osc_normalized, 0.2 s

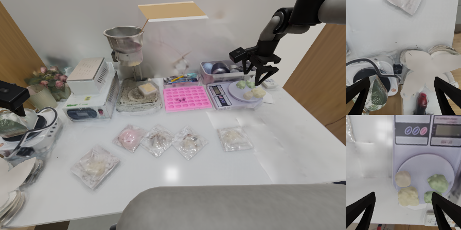R 530 -244 144, 1 -1 -100, 99 14 1, 76. L 269 436 184, -1 0 -100, -100 3 1, 88. Base. Camera 67 59 427, 69 -1 -72, -2 -100 0

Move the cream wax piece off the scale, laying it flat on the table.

[0.158, -0.198, 0.046, 0.000, 0.003, -0.007, -0.69, 0.000, 0.000, 0.000, 0.000, 0.000, 0.000, -0.98, 0.000, 0.000, 0.000]
